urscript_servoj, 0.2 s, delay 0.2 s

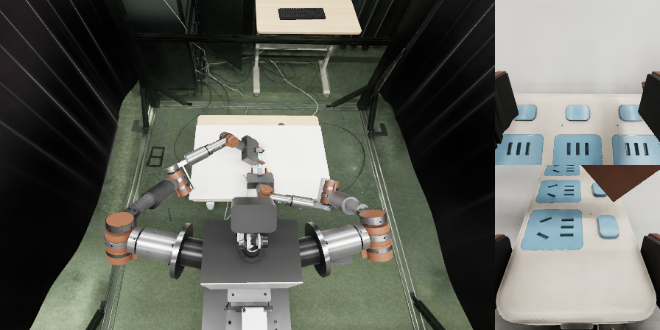R joints -57 89 22 -87 -27 86 80, 480 -77 29, 86 -1 -51, 0 -100 1, 71. L joints -140 -99 144 -46 -67 50 48, 549 -95 67, 0 -70 -71, -100 0 0, 72. Camera -187 30 1360, 47 -3 -88, -2 -100 2
servoj([-0.9924, 1.5496, 0.3783, -1.5190, -0.4768, 1.5074, 1.3962]) # right
rq_move(5) # right
servoj([-2.4379, -1.7278, 2.5131, -0.7951, -1.1617, 0.8683, 0.8313]) # left
rq_move(0) # left

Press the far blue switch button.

rq_move(77) # right
servoj([-2.4412, -1.7609, 2.4962, -0.7271, -1.1721, 0.8512, 0.8841]) # left
rq_move(3) # left
